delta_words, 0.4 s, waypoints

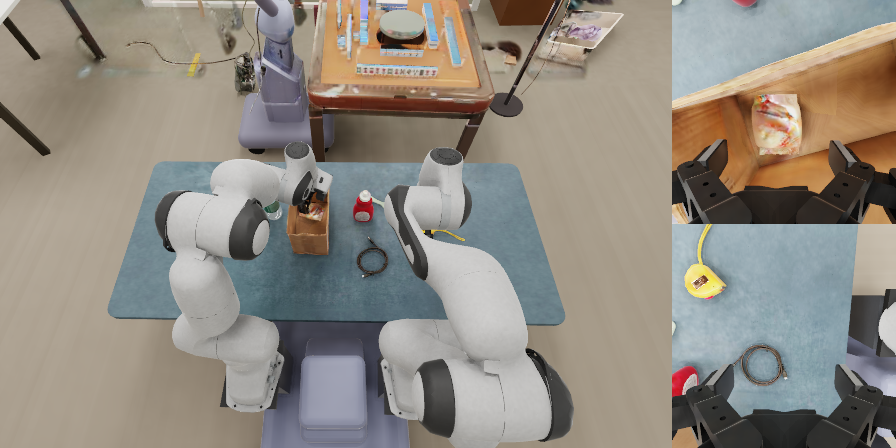R 232 924 498, 1 100 -5, -2 -5 -100, 85. L -106 1091 729, 4 99 13, -35 14 -93, 85. Camera 1224, -1 87 50, 100 1 0

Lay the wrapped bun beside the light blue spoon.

L right 1 down 109 away 17 tipaway 2 cw 9
